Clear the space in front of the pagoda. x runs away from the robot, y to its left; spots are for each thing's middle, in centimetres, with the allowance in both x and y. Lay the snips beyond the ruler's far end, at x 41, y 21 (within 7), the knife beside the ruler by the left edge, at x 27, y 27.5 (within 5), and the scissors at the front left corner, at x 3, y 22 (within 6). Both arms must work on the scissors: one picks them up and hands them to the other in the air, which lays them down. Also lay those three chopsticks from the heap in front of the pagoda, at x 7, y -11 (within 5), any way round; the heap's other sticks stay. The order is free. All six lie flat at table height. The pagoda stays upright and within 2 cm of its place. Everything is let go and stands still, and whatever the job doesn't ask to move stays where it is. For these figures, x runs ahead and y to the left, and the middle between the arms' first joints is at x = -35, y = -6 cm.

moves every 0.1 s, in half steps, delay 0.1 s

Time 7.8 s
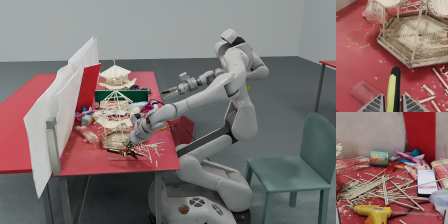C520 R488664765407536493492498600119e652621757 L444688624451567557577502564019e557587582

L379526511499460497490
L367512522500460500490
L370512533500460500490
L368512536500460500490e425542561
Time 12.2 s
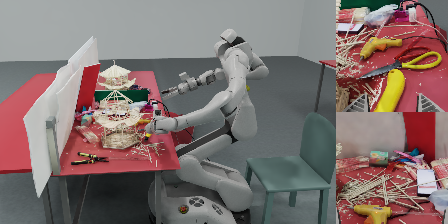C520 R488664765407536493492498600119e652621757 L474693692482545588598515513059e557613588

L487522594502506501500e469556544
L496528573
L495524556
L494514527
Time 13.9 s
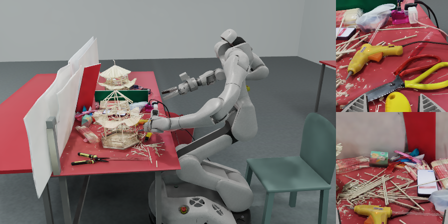C520 R488664765407536493492498600119e652621757 L470700710480544588598515514059e550623597

L502524515
L501520517
L501510513
L501500506
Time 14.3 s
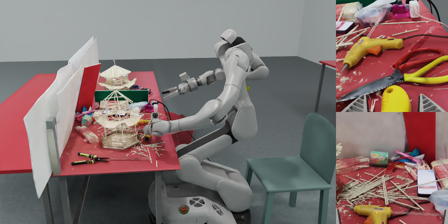C520 R488664765407536493492498600119e652621757 L469705712480544587598514515059e549625599

L501496503500500500460
L502496501500500500460
L503498502500502500460
L502498501502502501460
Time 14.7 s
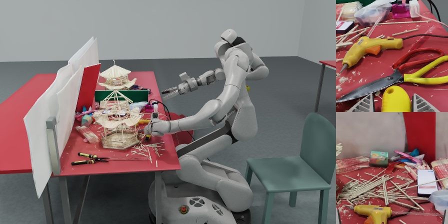C520 R488664765407536493492498600119e652621757 L469705712480544587598514515044e549626599

L502498501502500501460
L503476495
L504456490
L517446480
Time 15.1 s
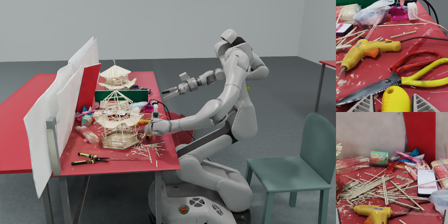C520 R488664765407536493492498600119e652621757 L471702712481544588598514514044e550624598

L536444473
L538460474
L533476478
L516490489
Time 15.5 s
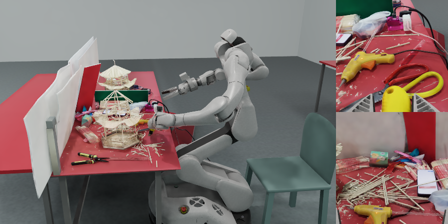C520 R488664765407536493492498600119e652621757 L477693708481544588598515514044e556618591

L503496495
L497498498
L497498498
L497498498
L496496500
L497498501
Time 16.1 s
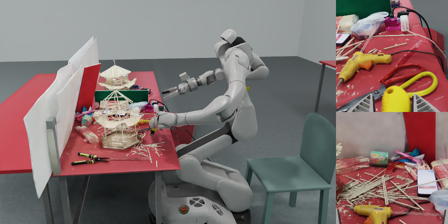C520 R488664765407536493492498600119e652621757 L478692707481544588598515514044e558617589

hold
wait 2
L499498471500490500490
L502496444500478500490
L511498405498466499490
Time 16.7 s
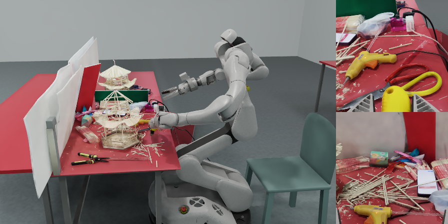C520 R488664765407536493492498600119e652621757 L477691704475543587597515520044e561614587

L517500378498456499490
L522502362498452499490
L526502360499450497490
L514500359498448499490
